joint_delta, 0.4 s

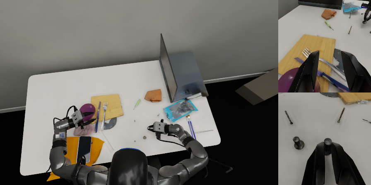R joints -46 -61 70 14 44 -24 42, 245 -84 50, 10 84 -53, 100 -7 7, 9. L joints -25 79 -27 30 -63 -15 -70, 286 235 134, 44 -82 -38, -88 -47 0, 34. Camera 77 -13 1020, 38 0 -93, 3 -100 1

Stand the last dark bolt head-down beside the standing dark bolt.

R542584485610564453508493 L500500500500500500500501
